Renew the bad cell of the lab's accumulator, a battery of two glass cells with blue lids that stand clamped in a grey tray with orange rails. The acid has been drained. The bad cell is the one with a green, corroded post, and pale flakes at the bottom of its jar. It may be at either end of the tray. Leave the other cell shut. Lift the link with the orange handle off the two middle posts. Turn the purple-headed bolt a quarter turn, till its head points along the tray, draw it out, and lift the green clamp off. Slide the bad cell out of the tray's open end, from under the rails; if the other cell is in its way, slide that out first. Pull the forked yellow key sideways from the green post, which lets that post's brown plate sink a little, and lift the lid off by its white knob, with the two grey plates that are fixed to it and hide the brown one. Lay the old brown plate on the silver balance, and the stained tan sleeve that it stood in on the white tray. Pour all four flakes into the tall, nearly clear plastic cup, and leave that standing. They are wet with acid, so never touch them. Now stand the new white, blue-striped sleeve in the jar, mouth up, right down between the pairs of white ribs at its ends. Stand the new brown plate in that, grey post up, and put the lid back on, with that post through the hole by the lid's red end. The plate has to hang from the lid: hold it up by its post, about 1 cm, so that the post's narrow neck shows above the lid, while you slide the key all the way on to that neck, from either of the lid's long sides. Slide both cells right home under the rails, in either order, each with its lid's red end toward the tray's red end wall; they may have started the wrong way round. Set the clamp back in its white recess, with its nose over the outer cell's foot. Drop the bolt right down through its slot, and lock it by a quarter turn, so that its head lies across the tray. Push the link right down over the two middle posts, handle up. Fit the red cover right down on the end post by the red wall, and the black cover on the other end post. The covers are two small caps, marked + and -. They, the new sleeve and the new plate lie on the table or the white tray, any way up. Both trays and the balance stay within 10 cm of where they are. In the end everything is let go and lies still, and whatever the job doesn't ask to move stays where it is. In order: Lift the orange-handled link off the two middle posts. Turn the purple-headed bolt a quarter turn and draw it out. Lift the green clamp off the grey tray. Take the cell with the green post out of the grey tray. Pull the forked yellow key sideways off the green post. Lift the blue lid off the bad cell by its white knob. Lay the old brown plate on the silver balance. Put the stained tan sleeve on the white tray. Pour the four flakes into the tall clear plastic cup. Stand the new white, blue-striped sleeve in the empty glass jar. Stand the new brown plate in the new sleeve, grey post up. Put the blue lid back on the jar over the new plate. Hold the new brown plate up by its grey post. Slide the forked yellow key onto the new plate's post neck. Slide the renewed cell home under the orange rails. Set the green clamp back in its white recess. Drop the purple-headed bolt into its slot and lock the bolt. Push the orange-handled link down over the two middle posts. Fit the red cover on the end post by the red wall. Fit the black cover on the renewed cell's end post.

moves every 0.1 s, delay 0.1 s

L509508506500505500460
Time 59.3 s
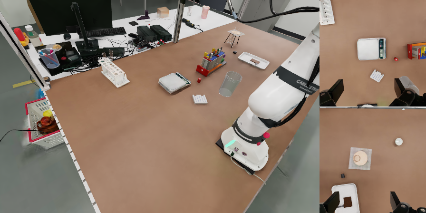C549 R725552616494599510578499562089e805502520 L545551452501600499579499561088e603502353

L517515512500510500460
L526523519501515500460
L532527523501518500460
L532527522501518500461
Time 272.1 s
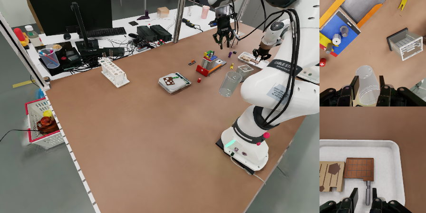C549 R727657527535587536573500432029e783507502 L623613480531588465595470508039e618522393

R503501500
R503501500
R503501500
R503501500
R503501500
R502500500
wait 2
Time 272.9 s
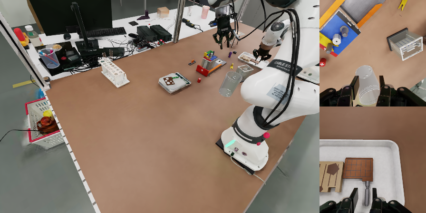C549 R728658526534587536573500432029e783507502 L623613480531588465595470508039e618522393

hold
R498504500
R496509500500501500500
R496515500
R497518500
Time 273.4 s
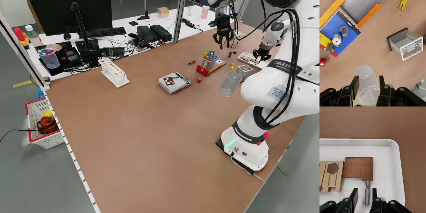C549 R728658526534587536573500431029e782507502 L623614480531588464595470508039e618522393

R498518500500502500500
R497513500
R497511501
R497510501
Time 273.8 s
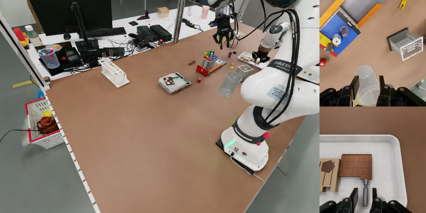C549 R728663526534587535572500430029e779509501 L623614480531588464595470508039e618522393

R497510501
R498510501e489507491
R499510502e490507490
R499508501
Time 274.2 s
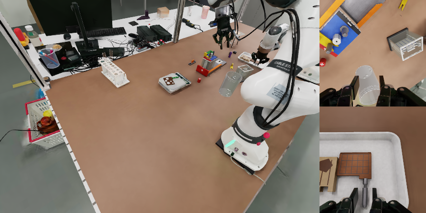C549 R728665526534587535572500430029e778510501 L623614480531588464595470508039e618522393

R500505499
R499503499
R499502499
R499501499
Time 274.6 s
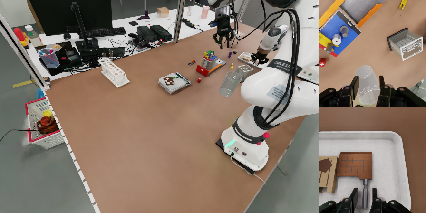C549 R728666526534587536572501431029e776511500 L623614480531588464595470508039e618522393

R499501499
R499501498
R499501498
R499501498
R499502498
R499502499
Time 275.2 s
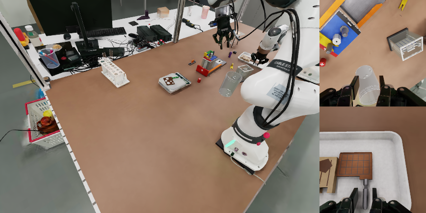C549 R728666526534587536572501430029e776511499 L623614480531588465595470508039e618522393

R499501500
R498501501
R498501501
R498501500
R498501500
R498500500
R498500500
R498500500
R498500500
R498500501
R498500501
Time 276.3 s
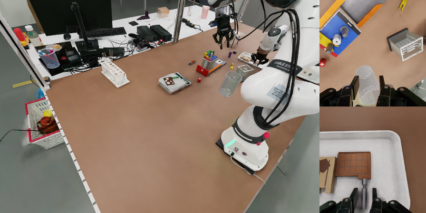C549 R729667526534587535571501430029e776511499 L623614480531588465595470508039e618522393

R498500501
hold
hold
hold
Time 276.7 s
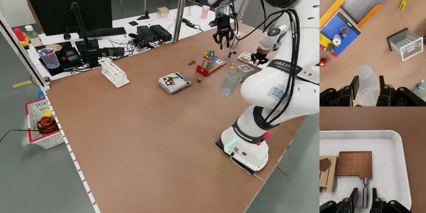C549 R728667526534587535571500430029e776511499 L623614480531588465595470508039e618522393

hold
hold
R501500500501500499470
R502500500501500499470
R505494500501500499473
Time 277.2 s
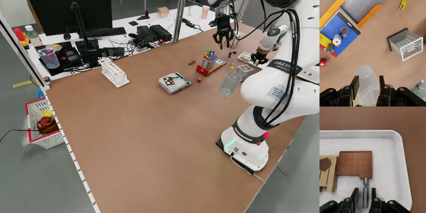C549 R728667526534587535572500430017e776511499 L623614480531588465595471508039e618522393

R508489499500500500483
R510477498501500500489
R512465497501500500489
R507450493501497501489
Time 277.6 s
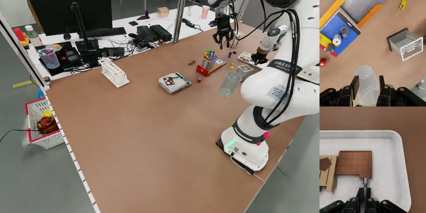C549 R728665526535587536572500430010e778510499 L623614480531588465595471508039e618522393

R502439489502495503490
R489436481504490506490
R478436475506486508490
R471436471509483509490
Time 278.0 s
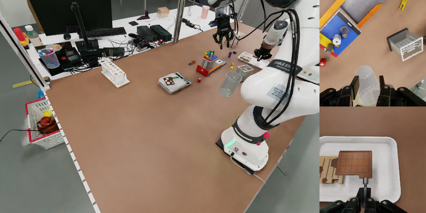C549 R724652521530587538575503434010e787506500 L623614480531588465595471508039e618522393

R467435469512482510490
R463433470514482511490
R462432471515483512490
R461432473516483512490
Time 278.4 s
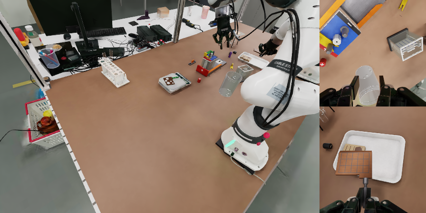C549 R712633508512586550587515454010e797502499 L623614480531588465595470508039e618522393

R461432474516484511490
R465439479516487510490
R469445482515489509490
R479462492512479495490
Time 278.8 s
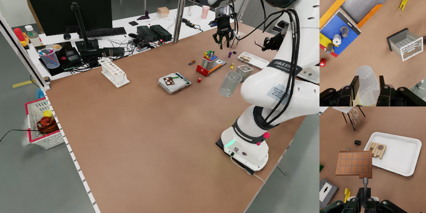C549 R701617498496579561592526472010e801501498 L623614480531588465595470509039e618522393

R488475500511468481490
R493484507511459470490
R495488509511455465490
R495489509511454463490
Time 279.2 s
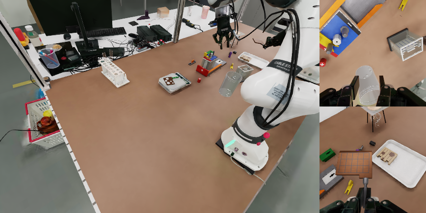C549 R699613496492577563600502509010e801502497 L623614480531588465595470509039e618522393

R495490508511453462490
R495490508511453462490
R495490507510452462490
R495490507510452461490
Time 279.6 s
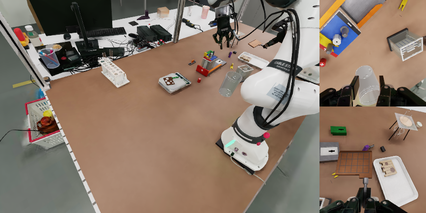C549 R699613496492577563576463554010e800502497 L623614481531588465595470509039e618522393

R495490507511452461490
R496490507511452461490
R496491506511453461490
R495490506511453461490
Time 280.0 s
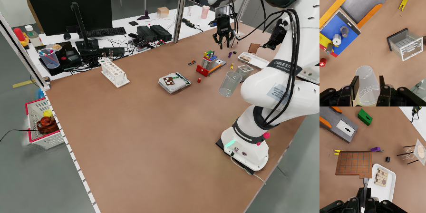C549 R699614496492577563519439577010e800502496 L623614481531588465595470509039e618522393

R495490506511452461490
R494490506511452462490
R494490507511452462490
R494489507511452462490
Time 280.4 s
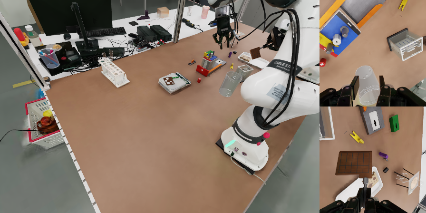C549 R700614496492577563455441567010e799502496 L623614481531588465595470509039e618522393

R495489507511452462490
R495489507511452462490
R495489507511452462490
R495489507511452462490
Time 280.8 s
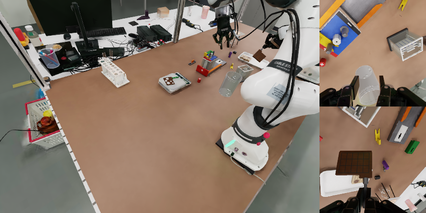C549 R700614496492577563410468529010e799502496 L623614480531588465595470509039e618522393

R496490507511452462490
R487490499512464475490
R477490490512475489490
R467490481513483499490
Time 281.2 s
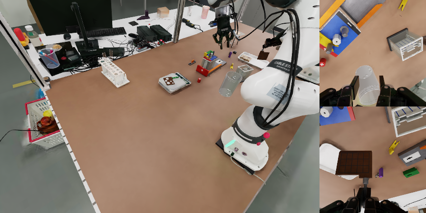C549 R698613495491576565401498488010e797503494 L623614480531588465595470509039e618522393

R460491474514487503490
R460491474514490505490
R458491473514491505490
R456490473514491506490
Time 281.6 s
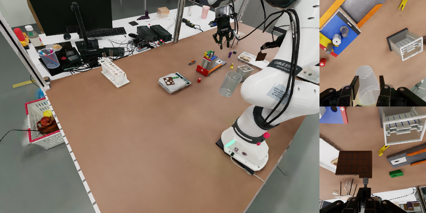C549 R689613487481569570403499475010e792505489 L623614480531588465595470509039e618522393

R455490473514491507490
R454491471515492507490
R456493471514492507490e466524477
R460494474513494507490e468523480
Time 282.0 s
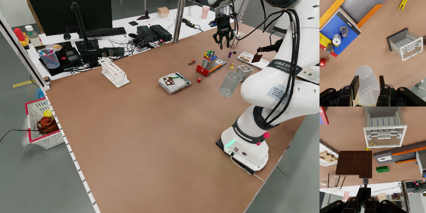C549 R679613478473560575406501465010e784510482 L623614480531588465595470509039e618522393

R465499480511495507490
R469502486508497507490
R473502491507498507490
R479498495505500507490
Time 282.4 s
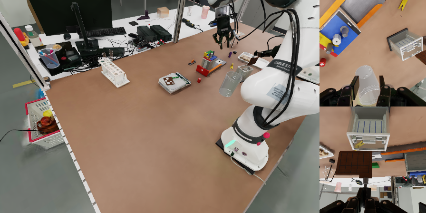C549 R672617472468554578409504460010e777516477 L623614480531588465595470509039e618522393

R485498498503500507490
R488497499502501507490
R490497500502501507490
R491498500502500507490
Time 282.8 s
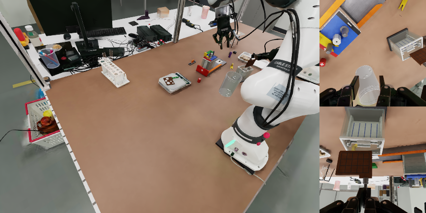C549 R670619472468553579409504460010e774518475 L623614480531588465595470509039e618522393

R491497500502500507490
R491497500501500507490
R491498500501500507490
R491496500501500507490
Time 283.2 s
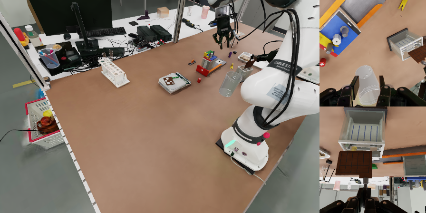C549 R670622472468552579409505460010e773519474 L623614480531588465595470509039e618522393

R490494500501500507490
R490492499500500507490
R491492499500500507490
R491492500500500507490
R491492500500500507490
R491492500500500507490
R491492500500500507490
R491492500500500507490
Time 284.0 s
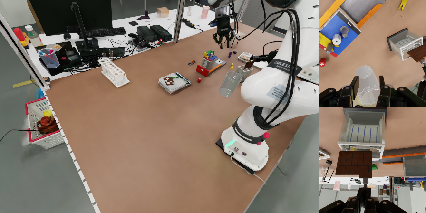C549 R670622472467551579409503460010e773520474 L623614480531588465595470509039e618522393

R493494500500500505490
R495495501500500504490
R498497501
R499498501
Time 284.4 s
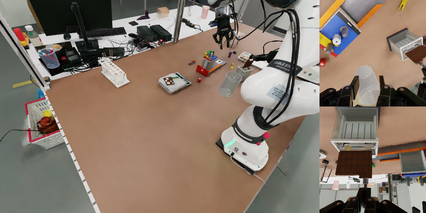C549 R668621472465550579409499459010e772520474 L623614480531588465595470509039e618522393

hold
hold
hold
hold
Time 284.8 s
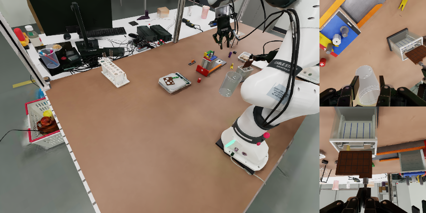C549 R668621472464550579409499459010e772520474 L623614480531588465595470509039e618522393

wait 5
R501500500499501499490
R500500500498501498490
R500502500497501498490
R499503500496501498490
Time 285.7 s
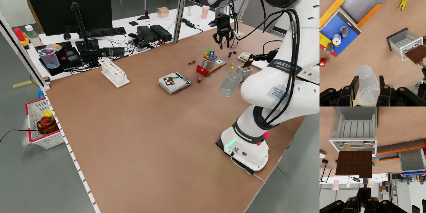C549 R668621472464550579408499460010e772520475 L623614480531588465595470509039e618522393

R500504499496501498490
R500506498496501498490
R500506496496500498490
R500506496496500498490
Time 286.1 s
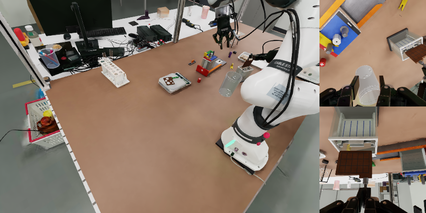C549 R668621473465550579408499460010e772520475 L623614480531588465595470509039e618522393

R500506496496500498490
R500505496496500498490
R500505496496500498490
R501505497497500498490
R502504497497500498490
R502504497497500498490
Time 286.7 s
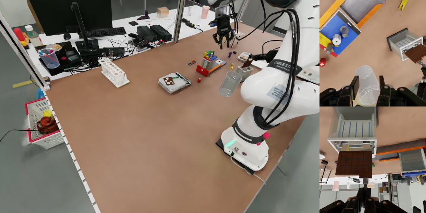C549 R667621473465551579408498460010e772520475 L623614480531588465595470509039e618522393

R502504497497501498490
R502504497497501498490
R502504497497501498490
R501504497497500498490
R501504497497500498490
R500502498
R501502498
R501502499
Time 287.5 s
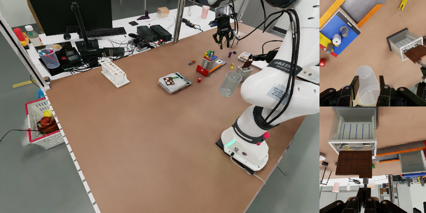C549 R667622472465551578408498460010e772520475 L623614480531588465595470509039e618522393

R501501498
R501501498
R501501498
R501501498
R501501498
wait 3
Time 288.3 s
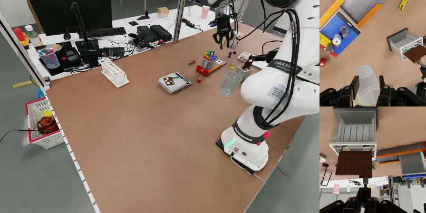C549 R668622471466553578408498461010e772520475 L623614480531588465595470509039e618522393

hold
R500499502
hold
hold
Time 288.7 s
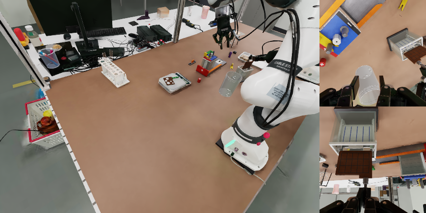C549 R667622472466553577408499460010e772520475 L623614480531588465595470509039e618522393

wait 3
R500500501
R500502500
R500504500
R500505500
R500507500
R500509500
R500512500
R500515500
R499515500
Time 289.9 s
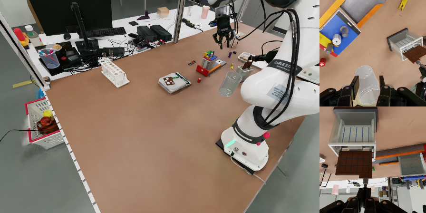C549 R667623471466554577408499460010e771520475 L623614480531588465595470509039e618522393

R499515500
R499515500
R499514500
R498515500
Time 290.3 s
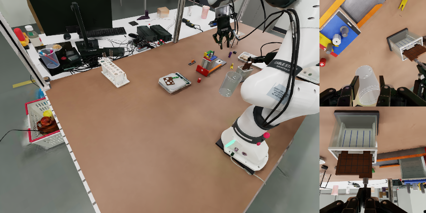C549 R667626472466554577409500460010e770521475 L623614480531588465595470509039e618522393

R498515500
R498514500501501503490
R498515500501501503490
R498515499501501503490
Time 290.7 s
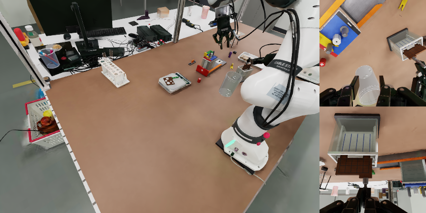C549 R668629472466555577409501460010e770522474 L623614480531588465595470509039e618522393

R497514499501501503490
R497515499501501503490
R497515499501501503490
R496514499501501503490
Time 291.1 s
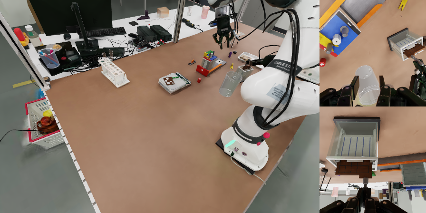C549 R668631472467555577408501460010e769523474 L623614480531588465595470509039e618522393

R496515499501501504490
R495515499502501504490
R495514499502501504490
R495514498502500504490
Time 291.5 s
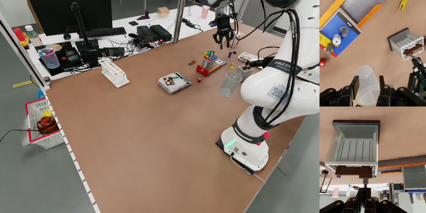C549 R668633472467555577408501460010e768524474 L623614480531588465595470509039e618522393

R494514498502500504490
R494513498502500504490
R494513498502500504490
R494514498502500504490
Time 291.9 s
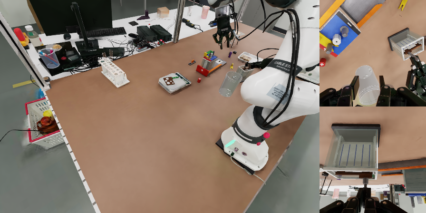C549 R669636472468555577408502461010e767525473 L623614480531588465595470509039e618522393

R493513498502500504490
R494513499502500504490
R495513499502500504490
R495511499502499504490
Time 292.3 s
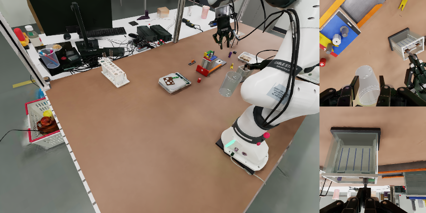C549 R669639472468555577408502461010e766526472 L623614480531588465595470509039e618522393

R495509499502499504490
R495506499502499505490
R495505499502500505490
R494505499502499505490
